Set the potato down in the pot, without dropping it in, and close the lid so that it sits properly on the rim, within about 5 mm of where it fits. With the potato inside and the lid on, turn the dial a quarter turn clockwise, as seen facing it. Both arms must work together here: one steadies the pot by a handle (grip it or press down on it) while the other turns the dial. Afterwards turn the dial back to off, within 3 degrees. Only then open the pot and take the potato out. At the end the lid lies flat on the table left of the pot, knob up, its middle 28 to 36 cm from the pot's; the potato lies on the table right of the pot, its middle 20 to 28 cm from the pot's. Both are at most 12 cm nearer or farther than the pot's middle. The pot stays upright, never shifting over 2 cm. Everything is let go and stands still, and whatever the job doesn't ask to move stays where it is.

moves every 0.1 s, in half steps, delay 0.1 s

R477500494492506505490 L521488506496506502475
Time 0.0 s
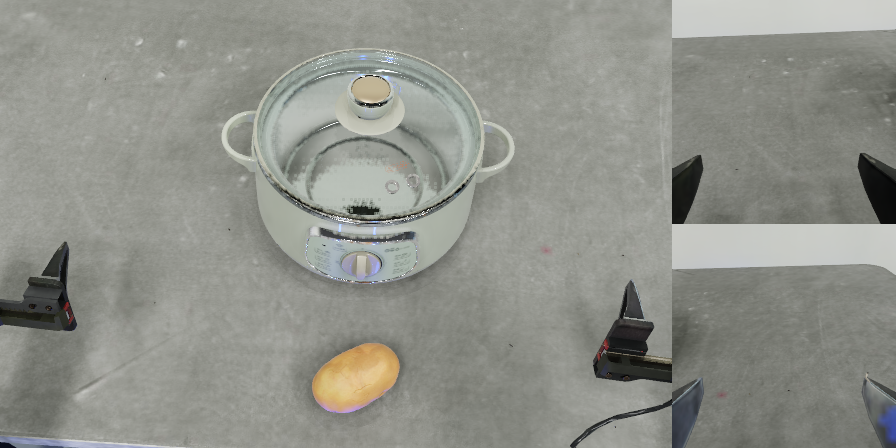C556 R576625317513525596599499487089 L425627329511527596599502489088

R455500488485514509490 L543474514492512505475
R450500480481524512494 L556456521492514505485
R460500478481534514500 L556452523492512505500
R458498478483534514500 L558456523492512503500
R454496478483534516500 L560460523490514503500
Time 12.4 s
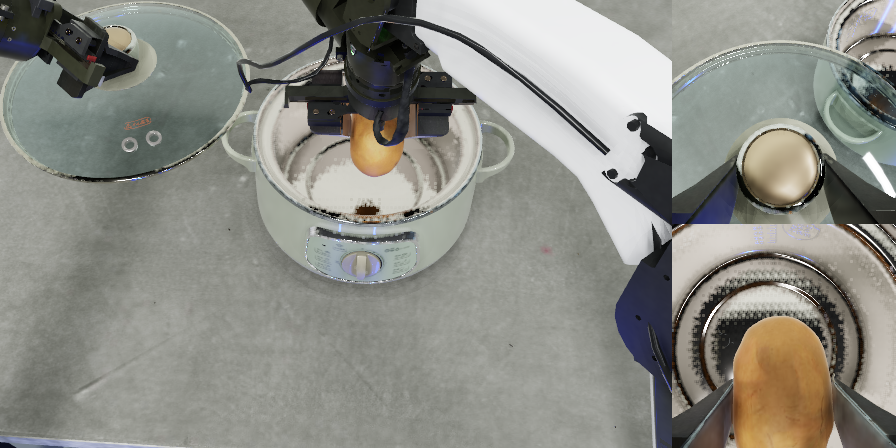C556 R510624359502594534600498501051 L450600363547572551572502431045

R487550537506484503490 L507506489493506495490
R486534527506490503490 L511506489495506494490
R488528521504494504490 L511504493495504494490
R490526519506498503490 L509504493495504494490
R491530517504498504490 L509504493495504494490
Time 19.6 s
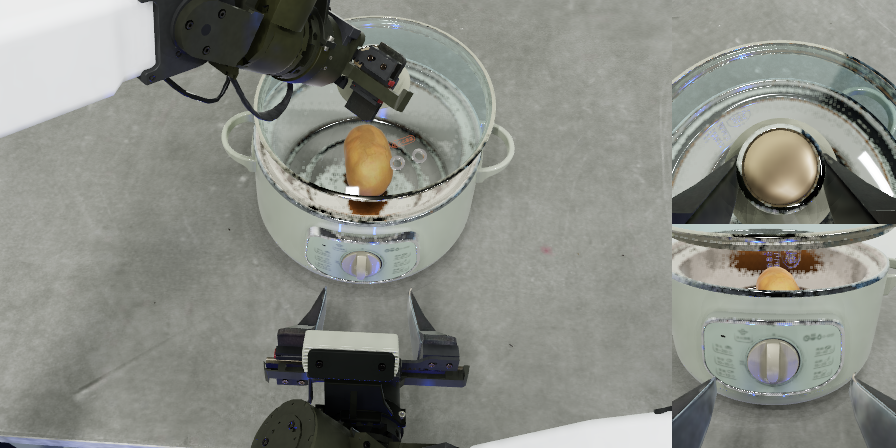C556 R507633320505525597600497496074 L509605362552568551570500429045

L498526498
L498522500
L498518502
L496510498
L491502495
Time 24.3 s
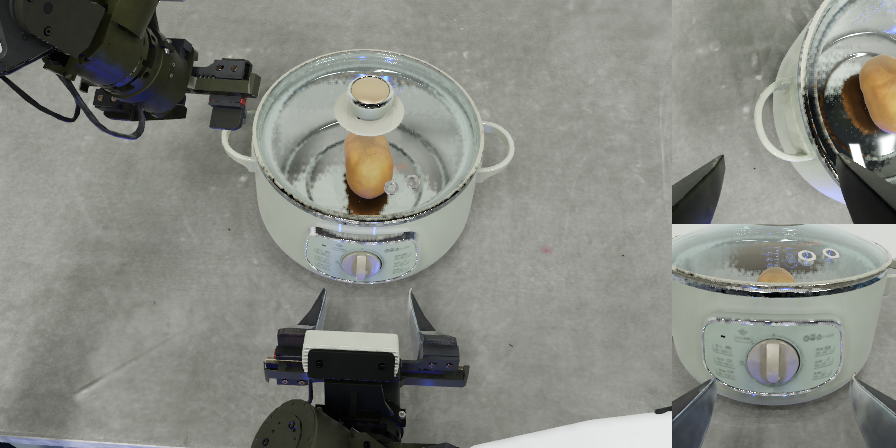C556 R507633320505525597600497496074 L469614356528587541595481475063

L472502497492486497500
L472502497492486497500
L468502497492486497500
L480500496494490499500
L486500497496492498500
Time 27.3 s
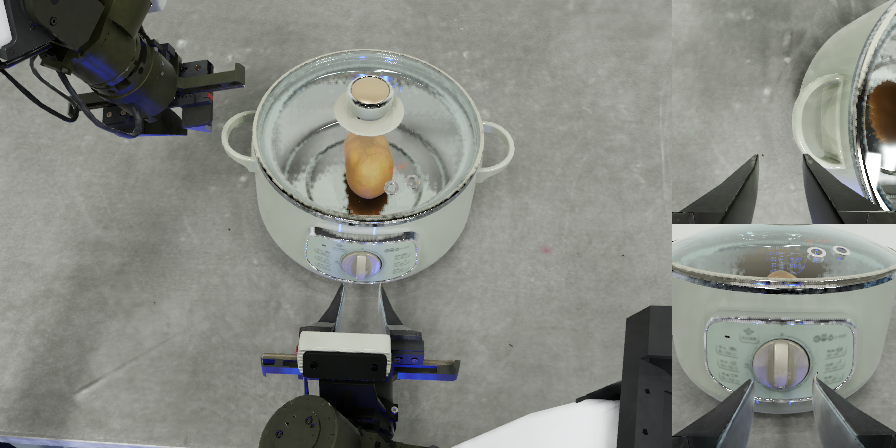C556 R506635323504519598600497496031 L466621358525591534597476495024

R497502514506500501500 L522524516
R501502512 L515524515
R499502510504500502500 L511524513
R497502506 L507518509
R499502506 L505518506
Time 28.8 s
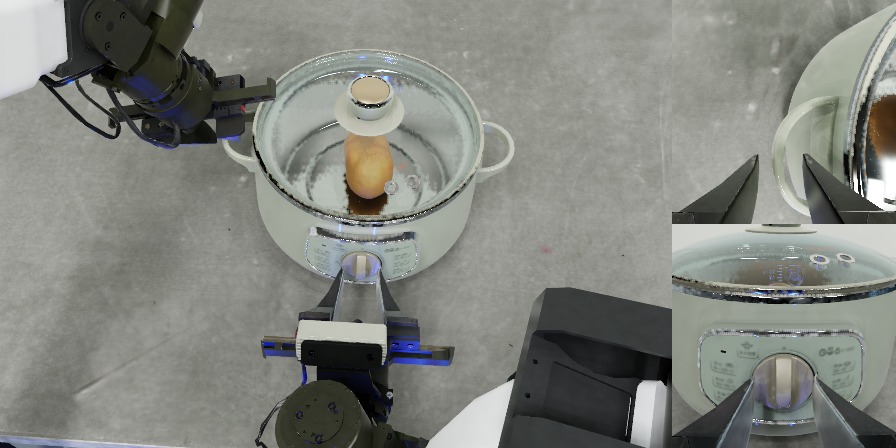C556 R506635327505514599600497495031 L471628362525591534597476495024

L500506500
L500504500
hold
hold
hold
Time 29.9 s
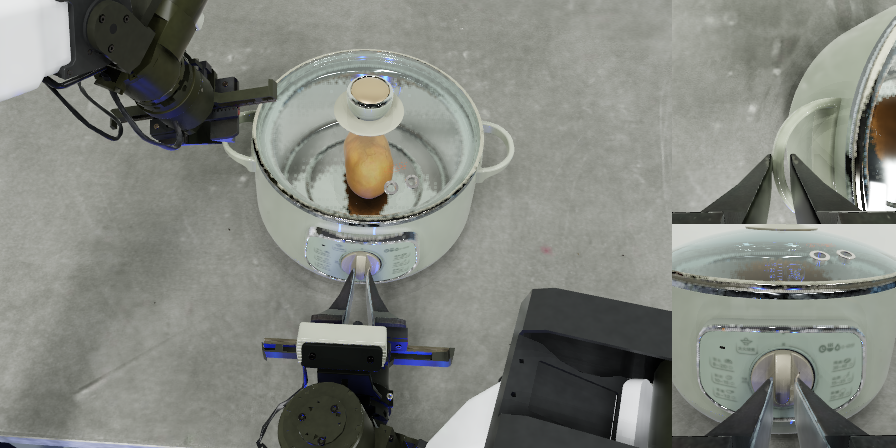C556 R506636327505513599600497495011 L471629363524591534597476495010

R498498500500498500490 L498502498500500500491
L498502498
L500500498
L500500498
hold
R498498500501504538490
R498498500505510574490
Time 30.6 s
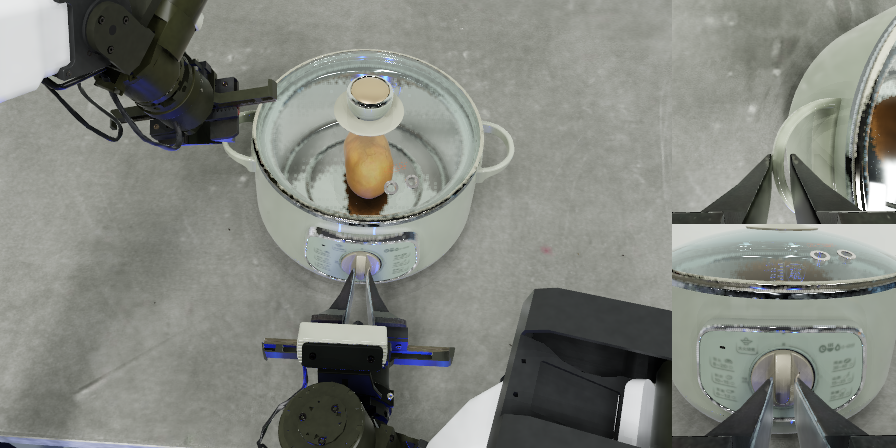C556 R506636327505513599600499495011 L471629363524591535597476496010

R498500500505512598490
R500498500506514606490
R498498500506514608490
R498498500506514608490
R498498500508512608490
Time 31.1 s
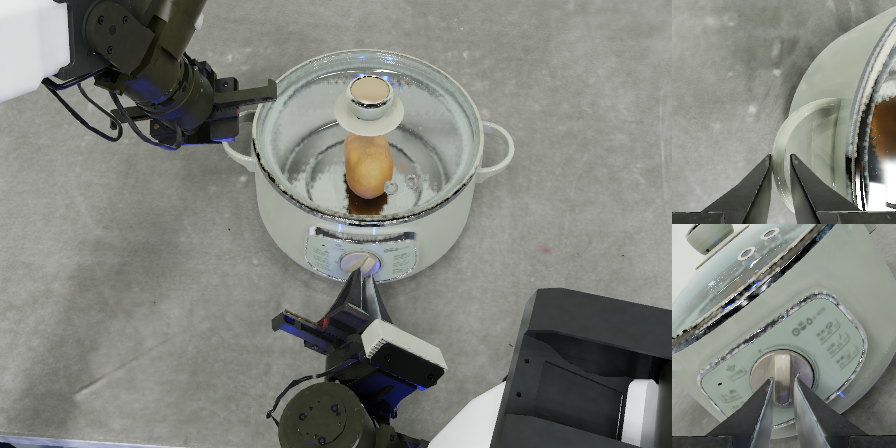C556 R506636327505513599576564487011 L471629363524591535597476496010

R498498500508512608490
R496496500508512608490
R496496500506514608490
R496496502505508574490
R496496500503504536490
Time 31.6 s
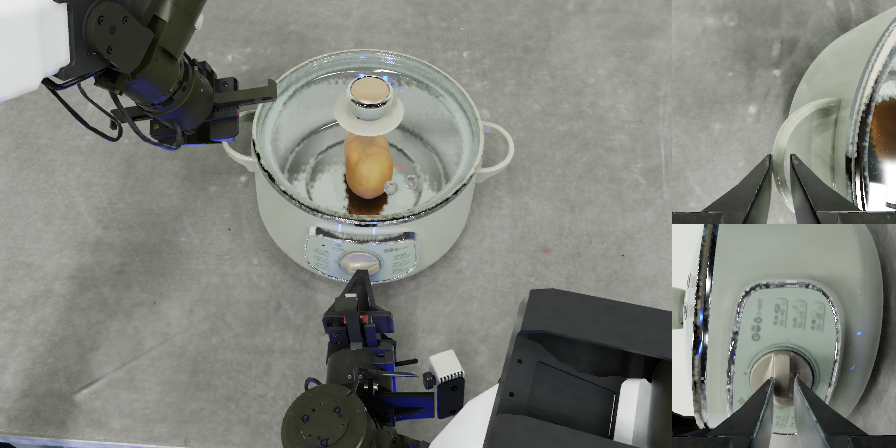C556 R506637327505513599510599487011 L471629363524591535597476496010

R496496502501500514490
R496496502501500508490
R496496500501500506490
R496496502
R496496502
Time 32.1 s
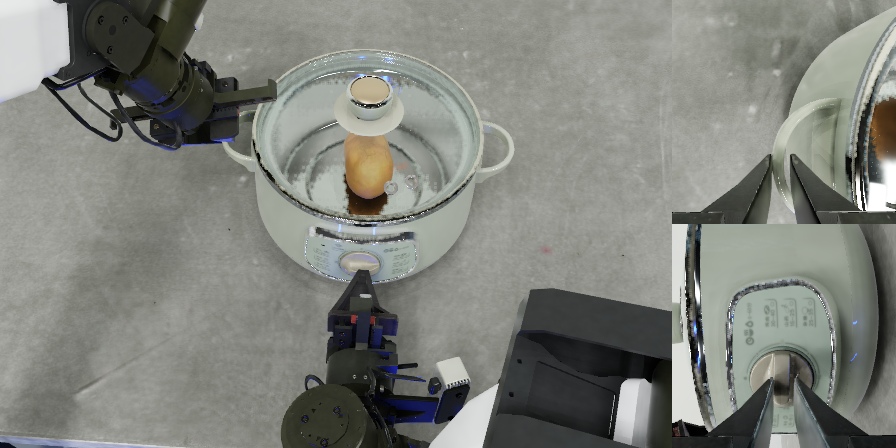C556 R506637327505513599501599487011 L471629363524591535597476496010

R496496500
R496496500
R498496500499494466490
R498496502497490428490
R498496500495486402490
R498496500495486396490
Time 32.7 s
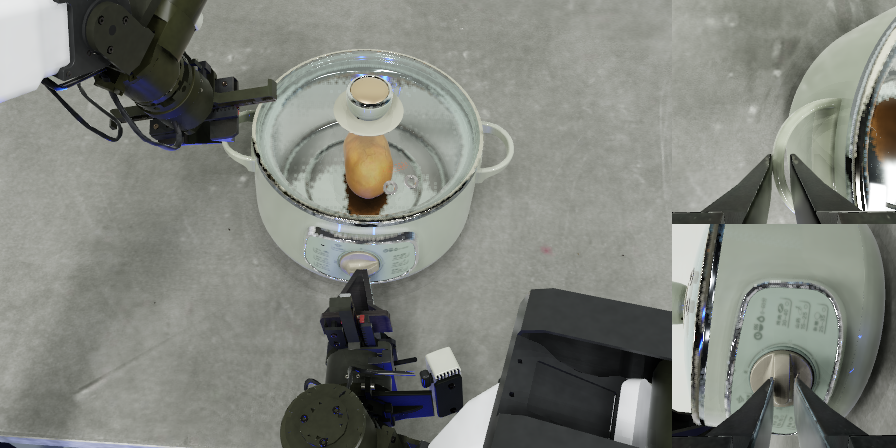C556 R506637327505513599527595486011 L471629363524591535597476496010

R498498500494486394490
R498498500494486394490
R498498500494486394490
R498498500494486392490
R500500500494486392490
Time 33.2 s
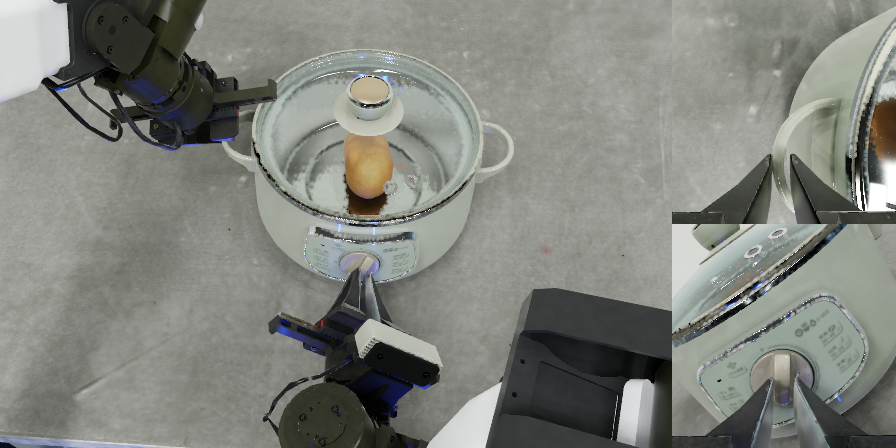C556 R506636327505513599589545489011 L471629363524591535597476496010

R500500500494486392490
R500500500496490430490
R500500500499496468490
R500500500499500490490
hold
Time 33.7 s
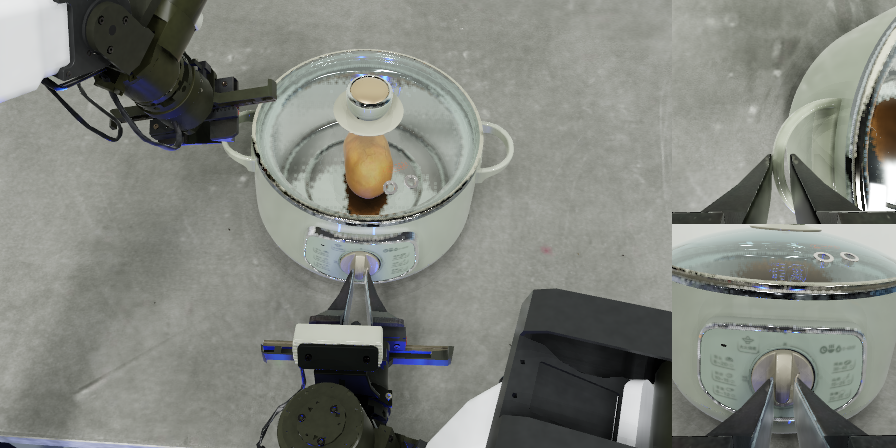C556 R506636327505513599600493496010 L471629363524591535597476496010

hold
hold
hold
R502500502500500498540 L500500500500500500516
R502500502500500498540 L500500500500500500516
R504502500500500498540 L500500502500500500513
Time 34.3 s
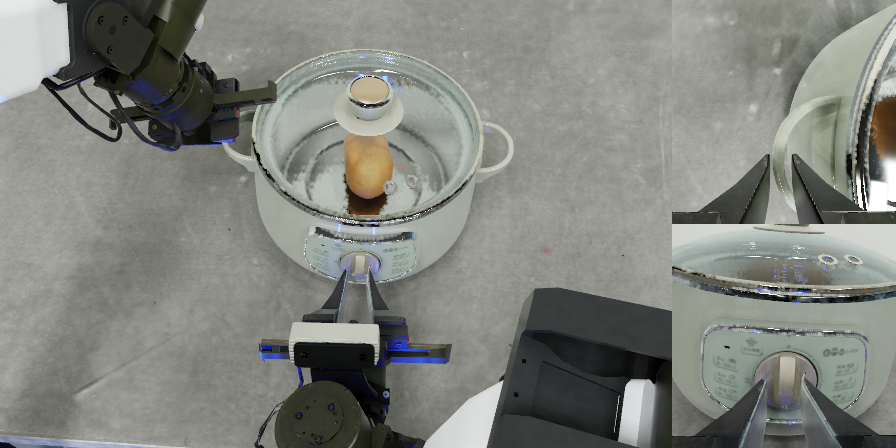C556 R505635327504513599600493497028 L471629362524591534597477495017

R508504497500502496537 L503496510
R506504497500502498524 L503494512
R504502500500502498511 L503496512
L503496510
L501498506
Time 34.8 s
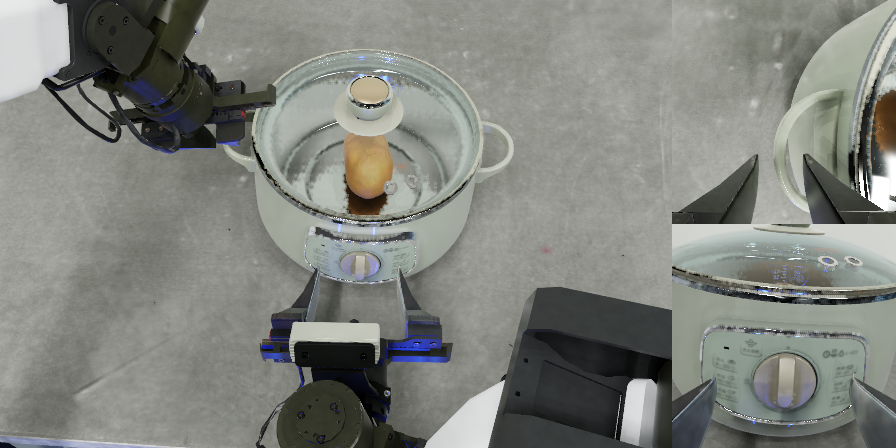C556 R505635327504513599600492497074 L471629362524591534597477494025

L500498504
hold
R499490486492500501500 L498488496
R500478474484500501500 L493478491
R500464474478500502500 L491470487
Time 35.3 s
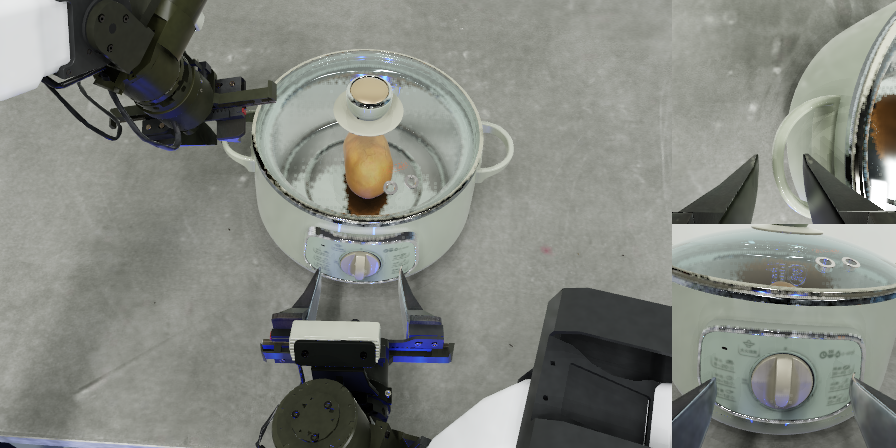C556 R505634326505516599600492497074 L471629362524591534597476494025

R504468482476500498500 L491470487
R505474486478500498500 L493476489
R503482488482500498500 L493482491
R503472488480500500500 L493478489
R501458488476498500500 L491470485
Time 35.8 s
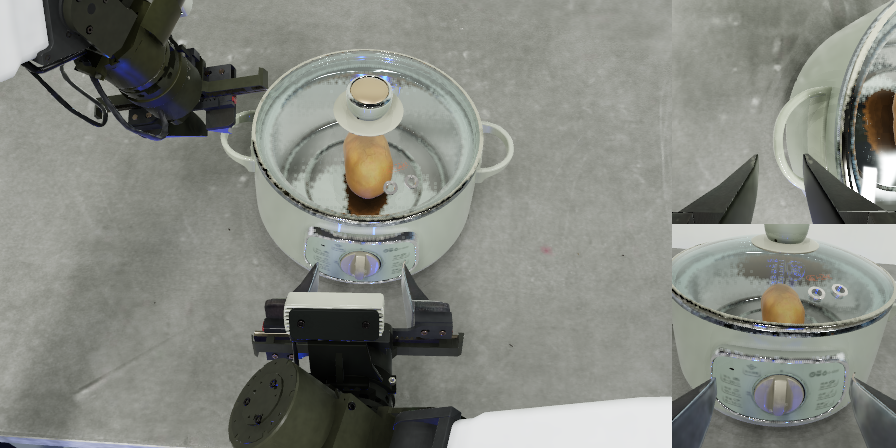C556 R505625322505531595600492497074 L469623360524591534597476495025

R501470490484498501500 L493478489
R503494494492500499500 L495490494
R502506496 L498498496
L500498496
hold
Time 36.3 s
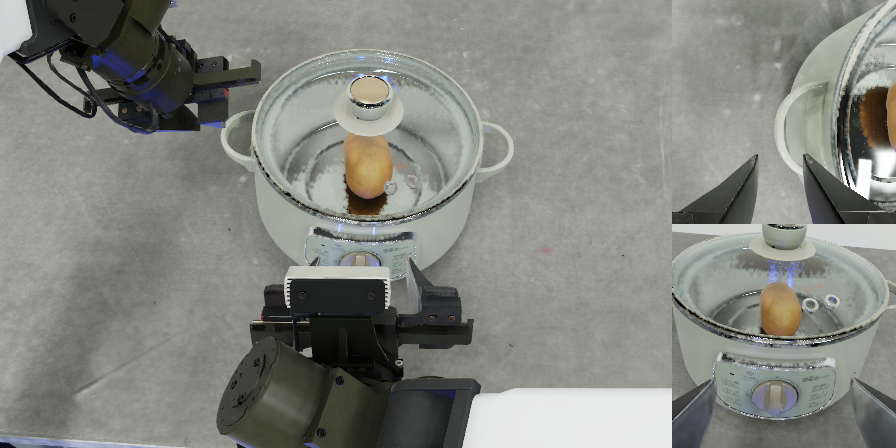C556 R506621321505538592600492498074 L469620359524591534597476495025

hold
hold
R504482500494498501500 L514478497508512501538
R510462499488496501500 L528458495516522503538
R520440500482494502500 L538444497522530502525
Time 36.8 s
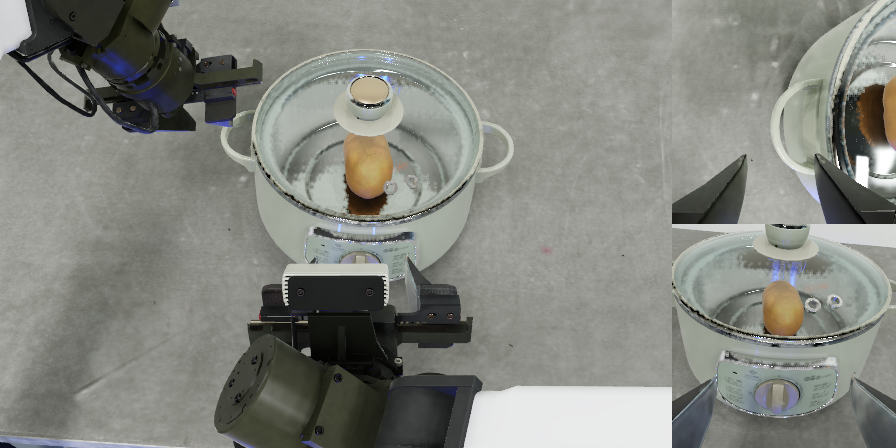C556 R506619321504541591600492499074 L470618358525590535597476491047

R530434501476494502500 L538444499524534504507
R542454502476494498500 L546456498527534506500
R551476503478494498500 L554464497527536506500
R553496505482494496500 L562476498526536504500
R549498508484494499500 L566482500526534504500
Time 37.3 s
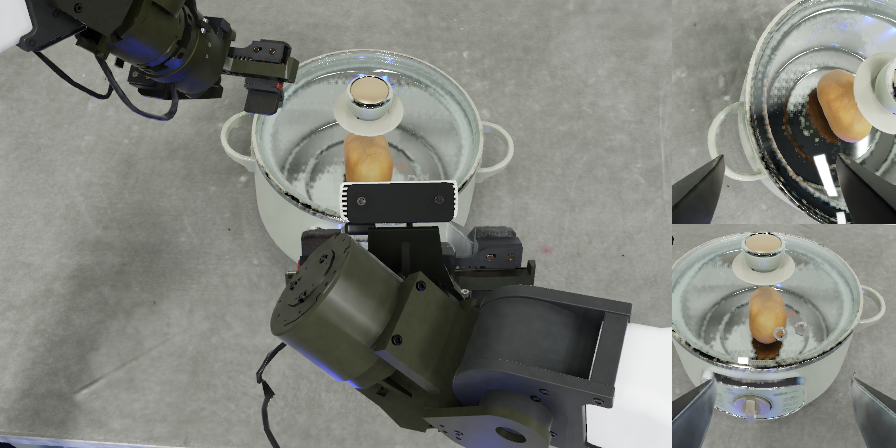C556 R514608322500555584600496503074 L481608357534583543591482462063

R547502508486494499500 L570488498528534503500
R545500508486494499500 L570494496526534504500
R541500508488494499500 L566498500524532504500
R541500506488494501500 L562500502524532504500
R539500507488494501500 L555510509520524504500
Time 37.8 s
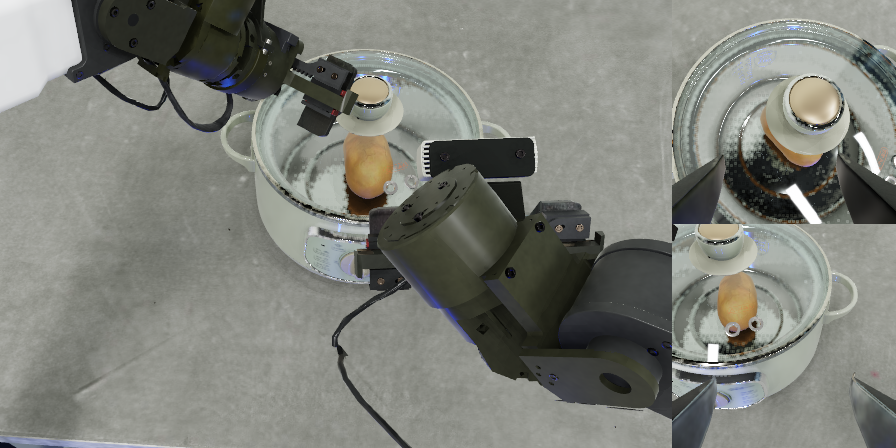C556 R525608324498564577600496506074 L497605356545575547577493437063

R535500507490494501500 L550516516514516503500
R520500504494494501500 L531516513508508501500
R516498503496496500500 L522514516
R516496503496496500500 L518514518
R518496504496498500500 L518520516
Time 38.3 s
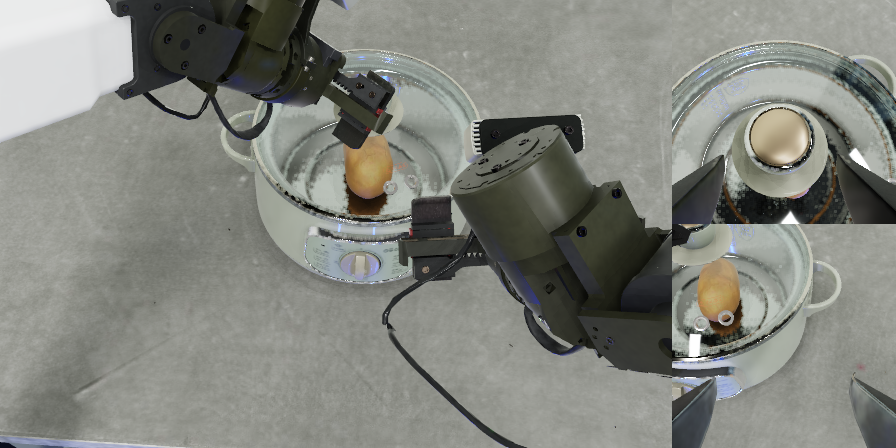C556 R531609325496569572600497509074 L505608358549572548571499429063

R512494503 L513514511
R510494503498498500500 L511508511
R510494503498496502500 L511510511
R510494503 L511512511
R510494503498498502500 L511512511
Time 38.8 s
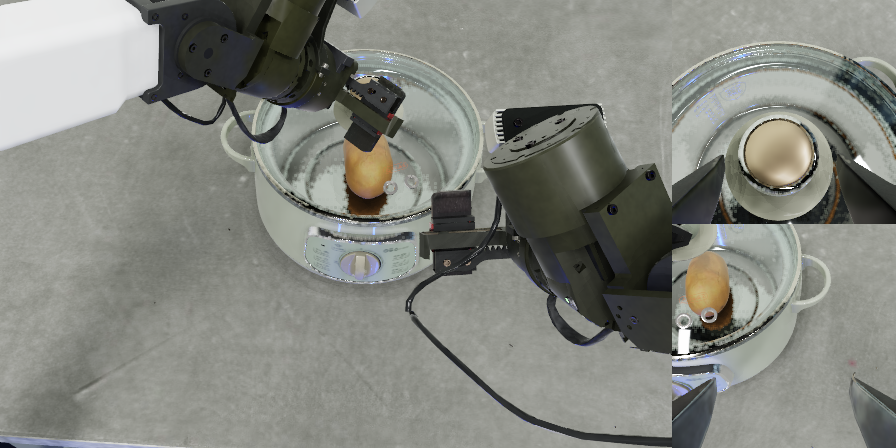C556 R535609326495572569600498510074 L507612360549573548571499429063

R510496503 L511510511
R508496503 L509508509
R504496502 L505504506
R500494502 L503502506
R500494502 L502500504
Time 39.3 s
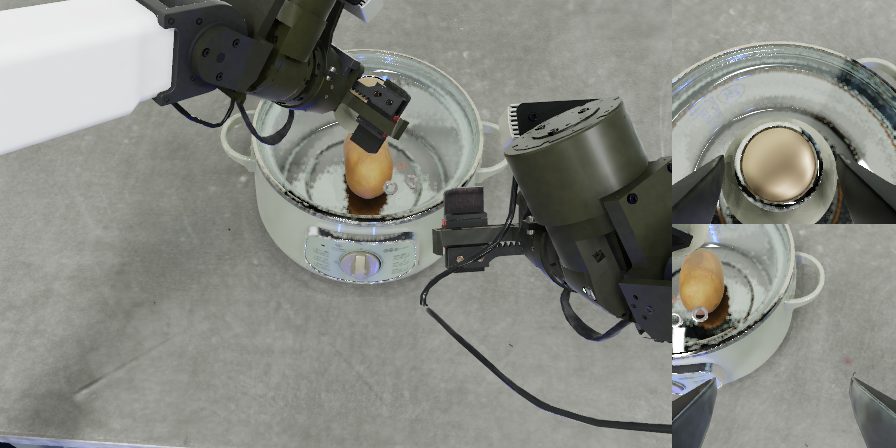C556 R536609326494573568599498510074 L509614361549573548571499429063

R500494502 L502502504
R500494502 L502502504
R498494502 L502502504
R498496502 L502502504
R498496502
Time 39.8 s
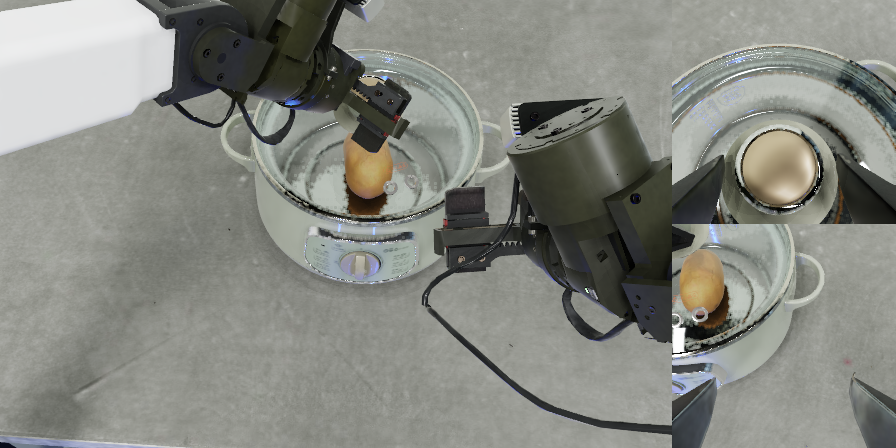C556 R537609326494573568599498510074 L509614361549572549571499429063

hold
hold
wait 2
L500500500500500500460
L500500500500500500460
L500500500500500500460
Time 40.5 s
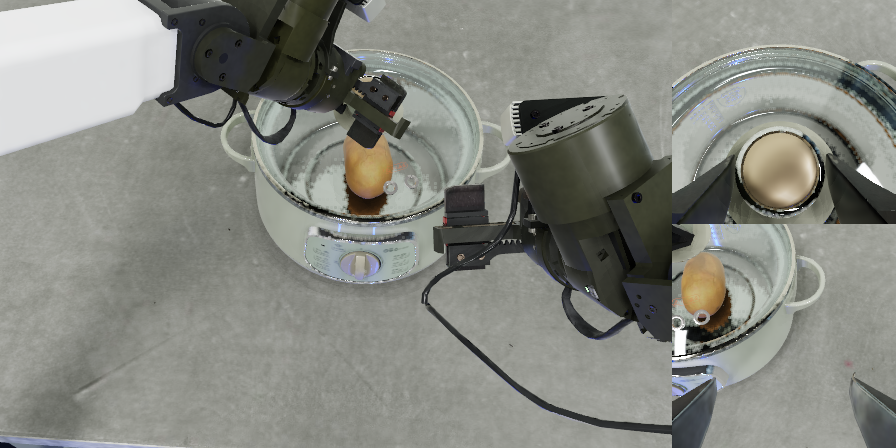C556 R536609326494572569599499510074 L509614362549572549571500429048

L500500498500500500460
L500500498500500500460
L500500498500500500460
L502480502
L507460505
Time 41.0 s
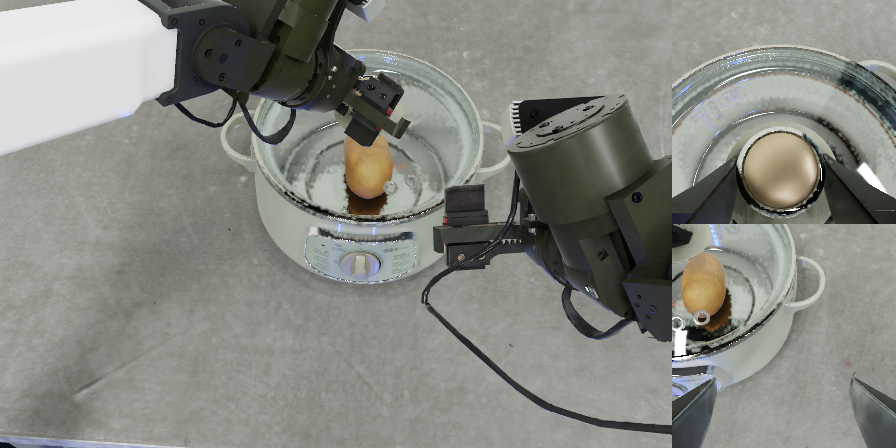C556 R536609326494572569599499510074 L509614362549572549571500429045

L506438503
L507416505
L507428507507500493490
L507452509507500491490
L505472506505500493490
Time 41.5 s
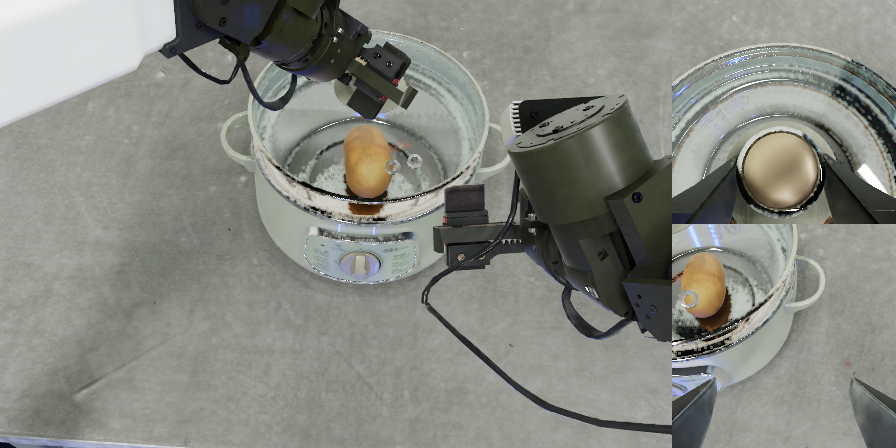C556 R536609326494572569599499510074 L509606362547575546570500429045

L507470507507500491490
L509468511509500491490
L509468511509500491490
L507470509507500491490
L505476506505500493490
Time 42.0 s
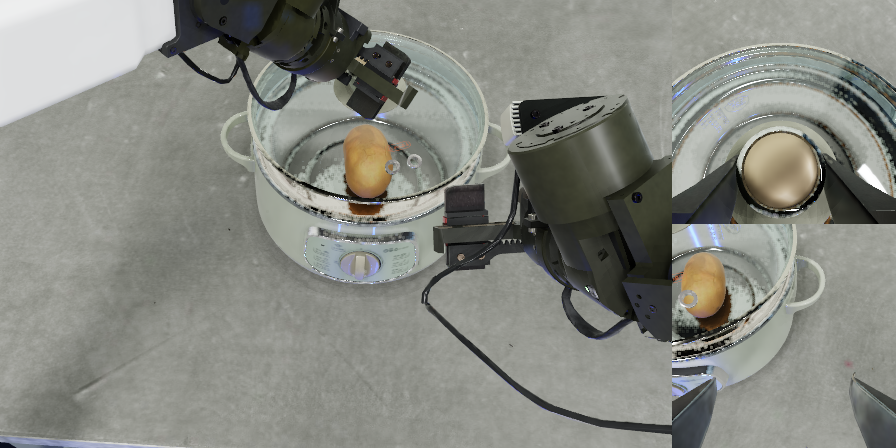C556 R536609326494572569599499510074 L509606362547575547570500429045

L502482504
L502490502
hold
hold
hold
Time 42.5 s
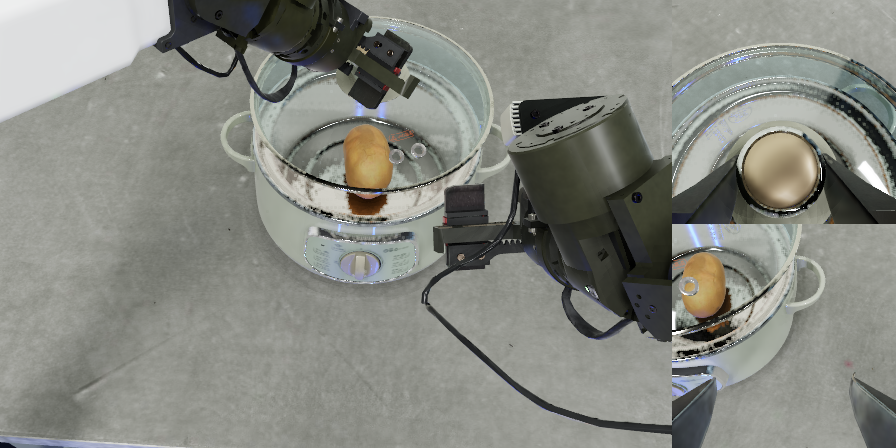C556 R536609326494572569599499510074 L510603363548573548571500429045

R491502511496498498500 L476500498500496500490
R484504522492498499500 L450500499500492500490
R476510528488500499500 L430502500500490500490
R475512530486500499500 L424506503500488502490
R475512532486500497500 L426508499500490502490
R475512532486500497500 L427508497498492502490
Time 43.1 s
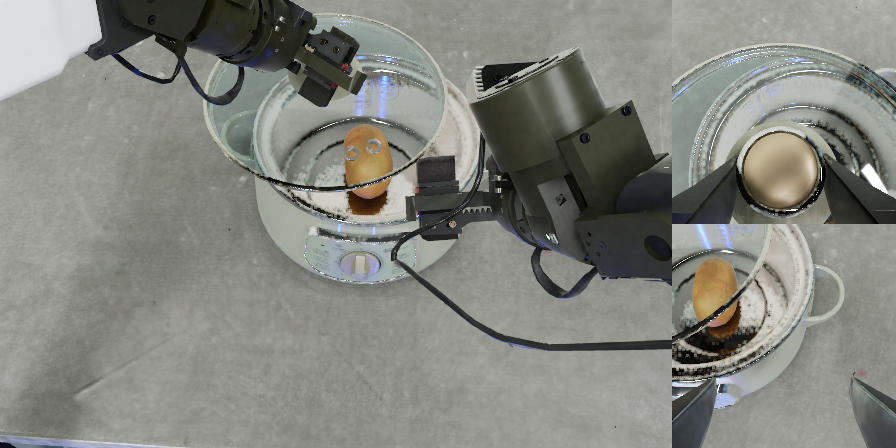C556 R531609333493576564599499512074 L496602362545572552575500434045

R475512530486502497500 L429506496498492500490
R475512530486502497500 L429506496500492500490
R477512530486502499500 L429508496500492500490
R477512530484502499500 L431508496498492500490
R477512530484502497500 L431506496498492500490
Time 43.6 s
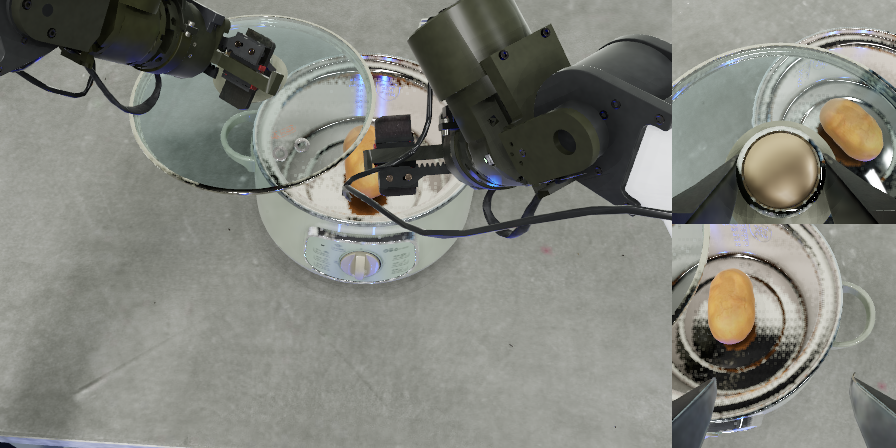C556 R524610341494582557599499512074 L479602362541572556581500441045

R477512530484500497500 L429508494498494500490
R477514530484500497500 L429510492498494502490
R477514530484500497500 L431512492496494502490
R476516528484502495500 L431512492496494500490
R476516528484502495500 L431512492496494500490
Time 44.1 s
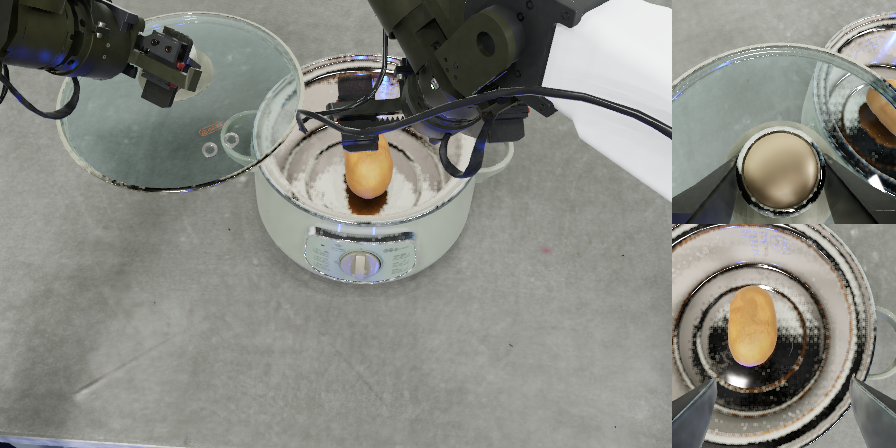C556 R517610350494587549599500512074 L462602362537572560585500447045

R478516528484502495500 L431512492496494500490
R478516528484502497500 L431512492496494500490
R480522528482502498500 L433514490496494500490
R480528526480500496500 L435518488496494500490
R488540519484500495500 L441536489496494498490
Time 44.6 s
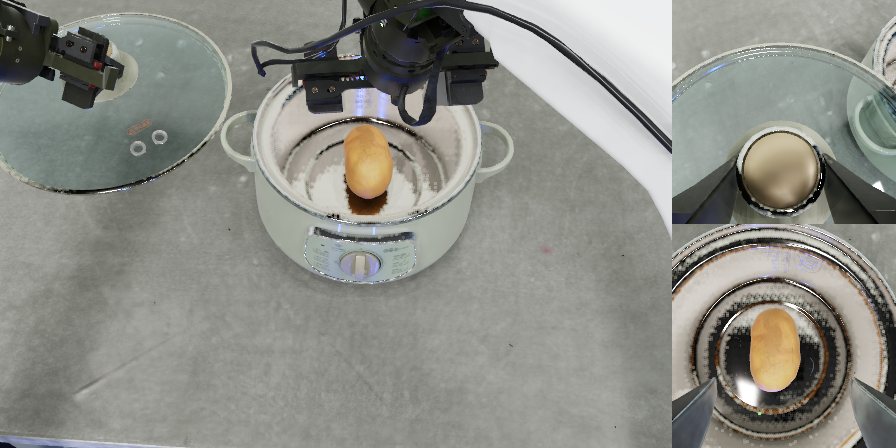C556 R510611358495591541599500512074 L444602361531571563589501455045

R493550515489500495500 L449550491496494498490
R499554510494502497500 L459560494496496498490
R501554510 L465560495498496496490
R503552508 L472562499500496496490
R503550508 L476566498500496498490
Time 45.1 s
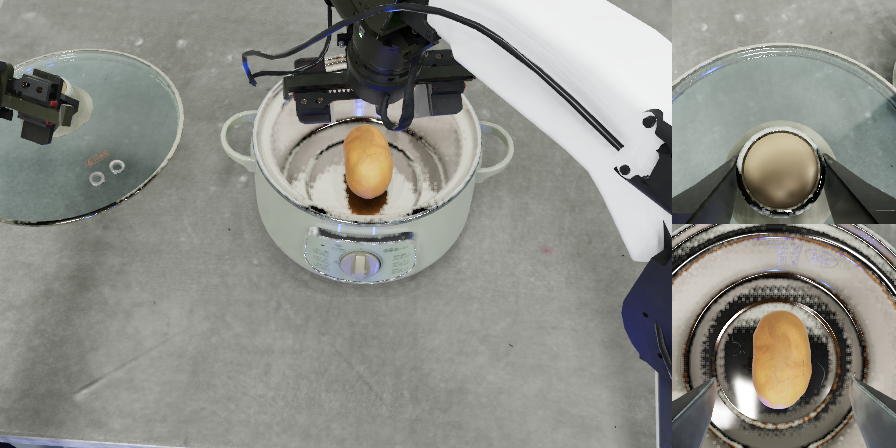C556 R509621361497593537599499512074 L431613360526573564593500462045

R503548508 L486568499
R503546508 L494572499
R501544508 L502572498
R501544506 L508568499500504496490
R501544506 L508562499
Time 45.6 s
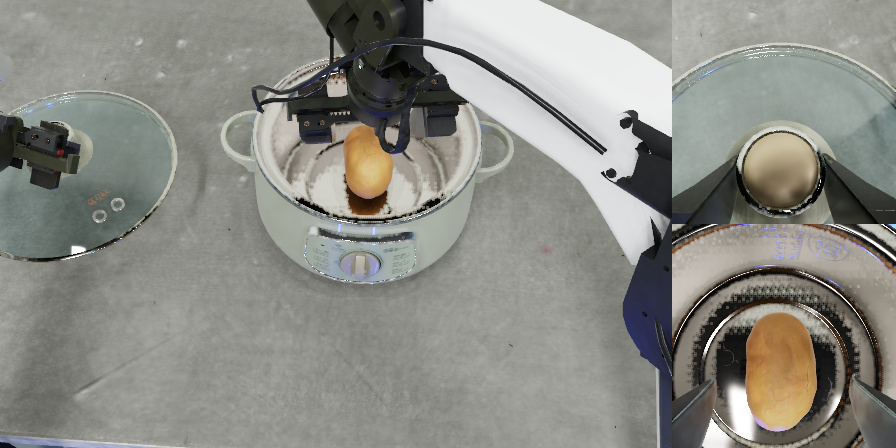C556 R509629363496593537599499511074 L427629359523573564594501465045

R501542506 L508556499
R500532504 L508538497
R500530502 L508534497
R502528502 L508534497
R502530500 L507538493
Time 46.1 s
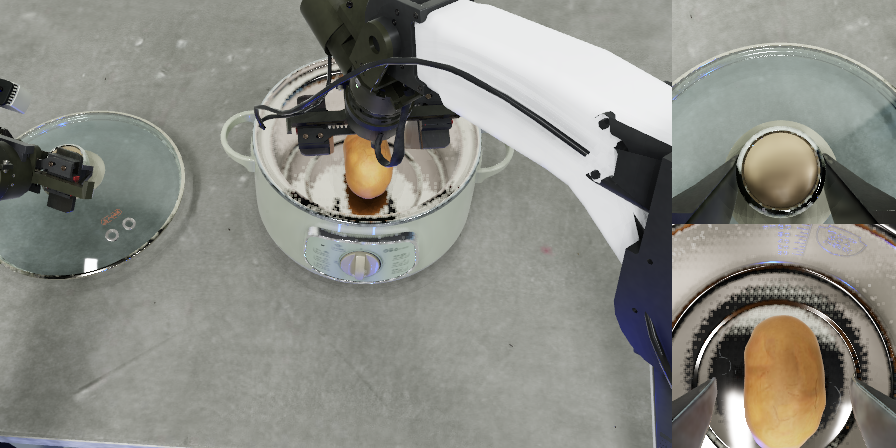C556 R508635364496593537599500511074 L427638360524572565594501465045

R502526500 L507528491496504496490
R502524500 L507524493
R502524500 L508524495
R502524500 L507526493
R504524500 L507528491
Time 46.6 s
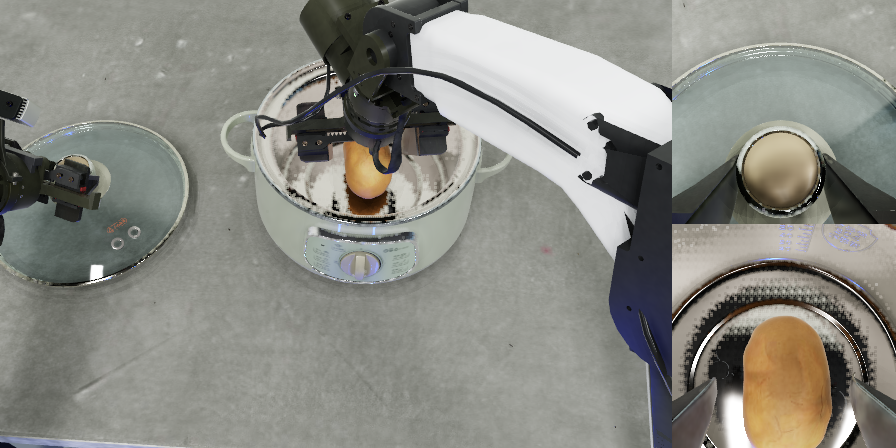C556 R508637364496593537599500511074 L427642360524572565594501465045

R504524500 L507526491
R504520500 L507522491
R504518498 L507516491
R504516498 L507512491
R504514498 L507512491
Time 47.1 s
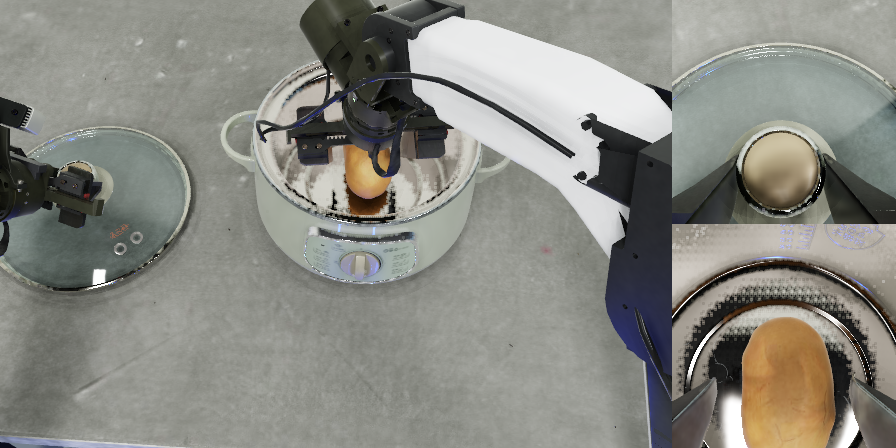C556 R508639364496593537599500511074 L427645360524572565594501465045

R504514498 L507514489
R504514498 L507510491
R504512498 L504506496
R502506498
hold
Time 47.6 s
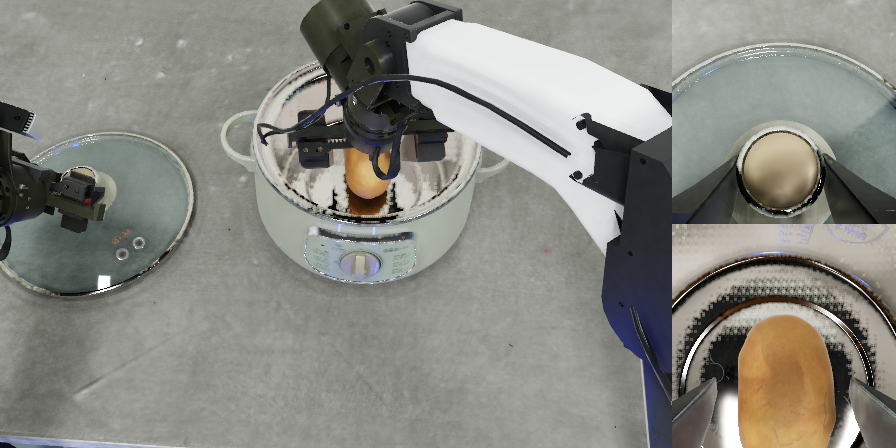C556 R508640364497593536599499511074 L428646359526572564593499463045

hold
R500502500498500500460 L502502498500500500527
R500500500500500500460 L502500498500500500527
R502500500500500500460 L500502498500498500523
R500500500500500500460 L495518486492496501505
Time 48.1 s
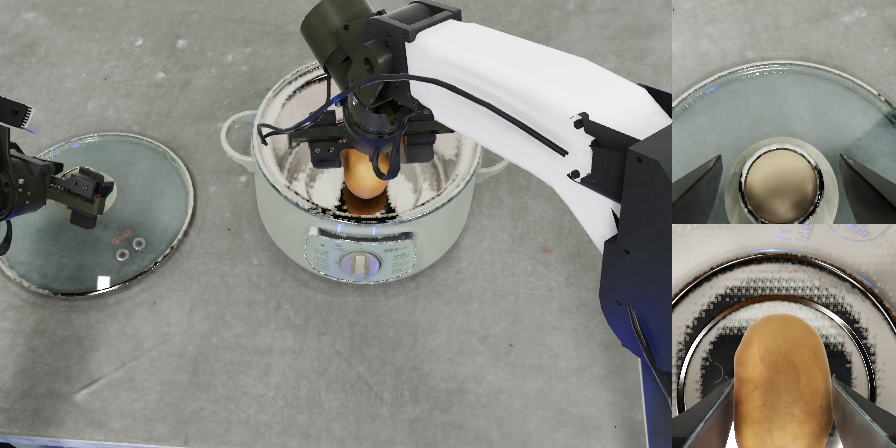C556 R508641364497593536599499511051 L429644361527569567593500462068

R500500500500500500460 L495518486490498503500
R500500498500500500460 L497514488492498503500
L497510492
R502468498 L495476488
R502434496 L492446483
